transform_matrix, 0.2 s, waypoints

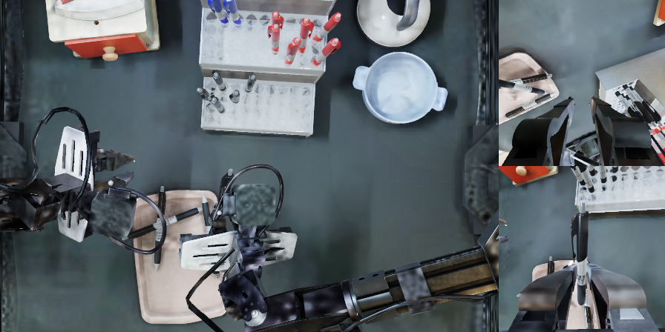R -46 32 144, 56 25 -79, 3 -96 -28, 9. L 14 175 131, 22 -51 -83, 93 -16 34, 16. Camera 1 1 852, 2 -1 -100, 1 -100 1
right matrix: 0.825 0.030 0.564 -0.046 -0.135 -0.959 0.248 0.032 0.548 -0.281 -0.788 0.144; gripper: 0.009
left matrix: 0.305 0.927 0.217 0.014 0.845 -0.158 -0.510 0.175 -0.439 0.339 -0.832 0.131; gripper: 0.016

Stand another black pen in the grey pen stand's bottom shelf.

right matrix: 0.726 0.188 0.661 -0.014 -0.059 -0.941 0.333 0.011 0.685 -0.281 -0.672 0.158; gripper: 0.000
left matrix: 0.410 0.898 0.160 0.007 0.841 -0.304 -0.447 0.179 -0.353 0.317 -0.880 0.130; gripper: 0.015
